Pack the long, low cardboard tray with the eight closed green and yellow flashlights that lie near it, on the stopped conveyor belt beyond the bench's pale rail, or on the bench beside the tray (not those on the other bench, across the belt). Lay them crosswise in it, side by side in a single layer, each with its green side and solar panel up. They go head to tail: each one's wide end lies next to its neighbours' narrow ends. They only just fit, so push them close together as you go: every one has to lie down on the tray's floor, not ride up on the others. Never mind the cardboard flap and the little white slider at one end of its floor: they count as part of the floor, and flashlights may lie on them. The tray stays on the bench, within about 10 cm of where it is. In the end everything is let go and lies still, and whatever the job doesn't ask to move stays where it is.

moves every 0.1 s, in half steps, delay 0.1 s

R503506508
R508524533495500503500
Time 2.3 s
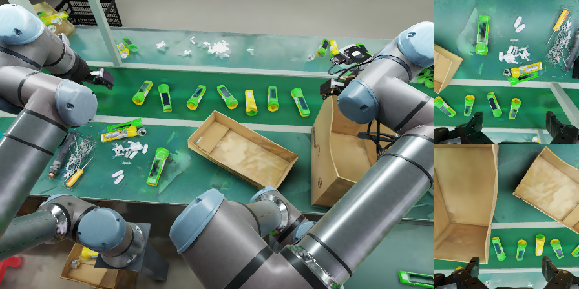C555 R595630382504588548400499510088 L410631394502589546400500504087

R513554569490500507500
R512594613484500509500
R500638655478500510500
R475682692474500508500
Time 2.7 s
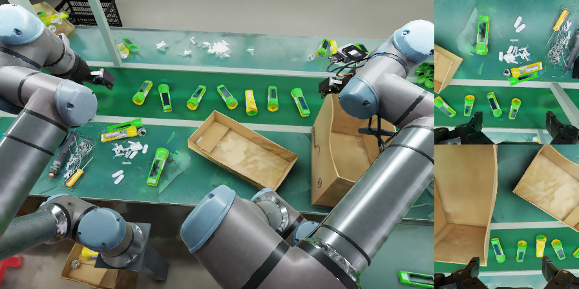C555 R596635389502589545401497510088 L410631394502589546400500504087

R470654657477500506500
R441684667478502503500
R409706667477502499500
R420670631483502500500
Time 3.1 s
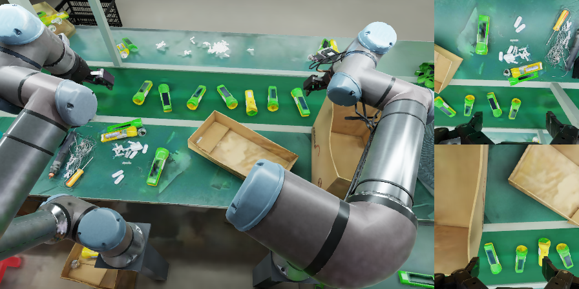C555 R593654409499593536401495510088 L410631394502589546400500504087

R395690629482502498500
R379694613483502497500
R402654583488500496500
R400646569489500495500
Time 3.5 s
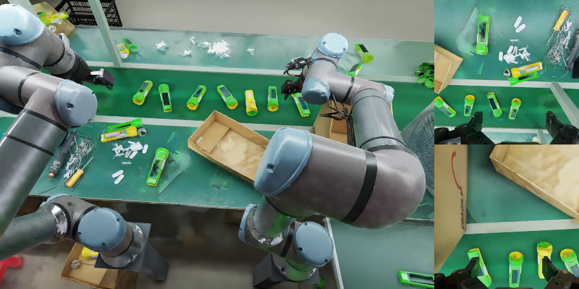C555 R582676425500596529401497511088 L410631394502589546400500504087

R419614549492500496500
R442580533495500496500
R462552519
R480530509
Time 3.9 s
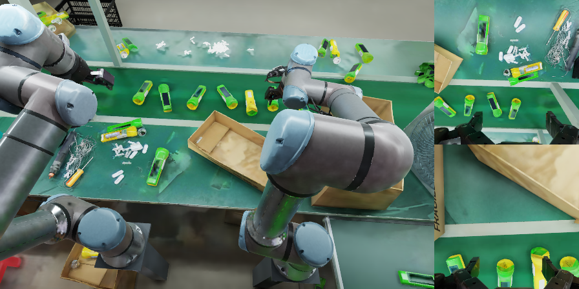C555 R572691432502597526401499512088 L410631394502589546400500504087

R491516504
R496508501
R498506501
hold
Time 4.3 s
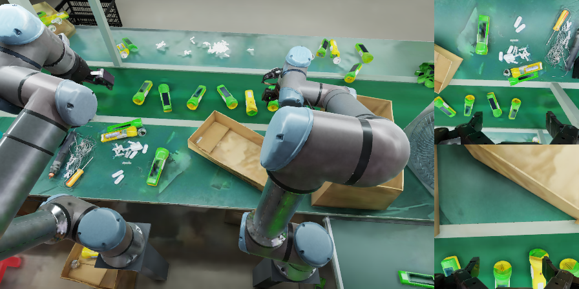C555 R570693433502597525401499512088 L410631394502589546400500504087

hold
hold
hold
hold
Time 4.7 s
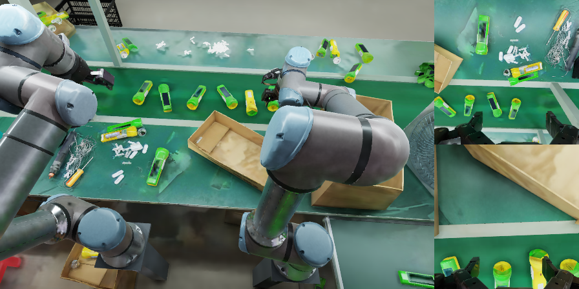C555 R570694433502597525401500512088 L410631394502589546400500504087

hold
R502498506
R508502529496500501500
R513508561491502501500
R523516601487502502500
R530530635482502503500
R535546660480502502500
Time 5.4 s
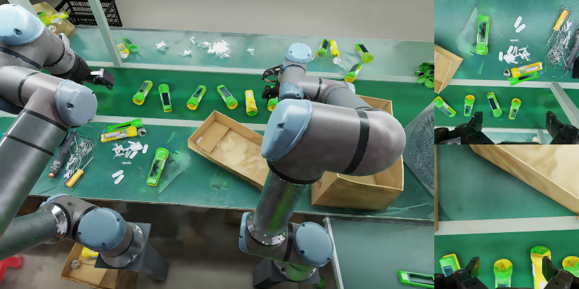C555 R572695439502598522401499512088 L410631394502589546400500504087

R537562676477502501500
R539580682475502503500
R535594677475502503500
R532602663475502503500
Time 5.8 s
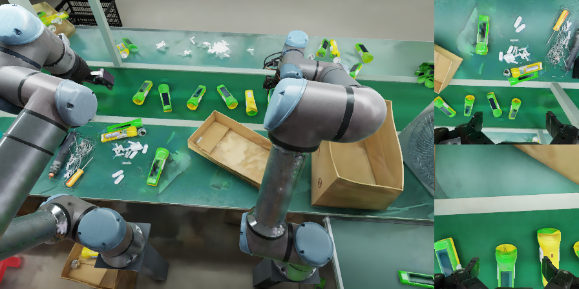C555 R576701459501599513401500513088 L410631394502589546400500504087

R526604640477502501500
R520594613480500502500
R514574583486500500500
R508550553491500501500
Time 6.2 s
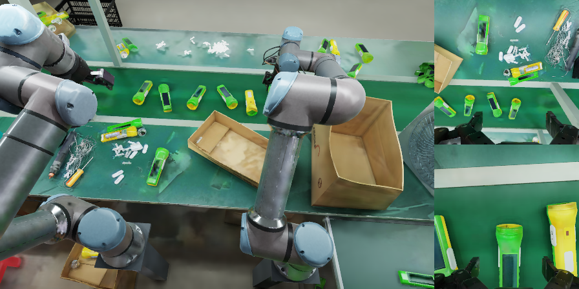C555 R580713477500600503401500514088 L410631394502589546400500504087

R504530531
R501516516
R500506507
R501502504
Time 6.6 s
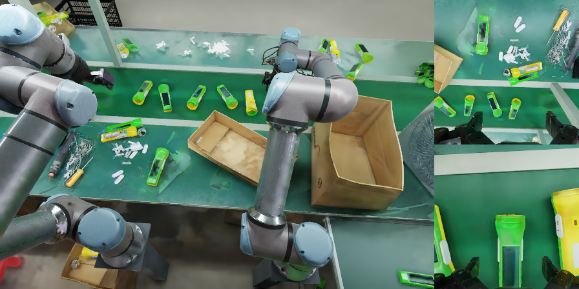C555 R580718482500600500401500514088 L410631394502589546400500504087

hold
hold
hold
hold
